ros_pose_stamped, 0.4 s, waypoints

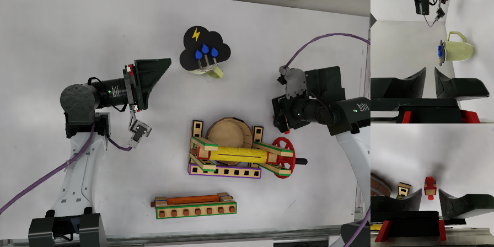R 438 -208 31, 5 3 -100, 37 -93 -1, 48. L 543 168 166, 21 -98 0, 1 0 -100, 22. Camera 449 208 702, -5 -17 -98, 4 -99 16
right_pose: {position: {x: 0.4383, y: -0.2077, z: 0.0309}, orientation: {x: -0.982, y: -0.188, z: -0.028, w: 0.009}}
right_gripper: {position: 0.0483}
left_pose: {position: {x: 0.5428, y: 0.1682, z: 0.1663}, orientation: {x: -0.069, y: 0.704, z: -0.702, w: 0.079}}
left_gripper: {position: 0.0216}

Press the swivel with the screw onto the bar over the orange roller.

right_pose: {position: {x: 0.4410, y: -0.2064, z: 0.0178}, orientation: {x: -0.980, y: -0.195, z: -0.034, w: 0.010}}
left_pose: {position: {x: 0.5428, y: 0.1683, z: 0.1665}, orientation: {x: -0.069, y: 0.704, z: -0.702, w: 0.079}}
left_gripper: {position: 0.0220}
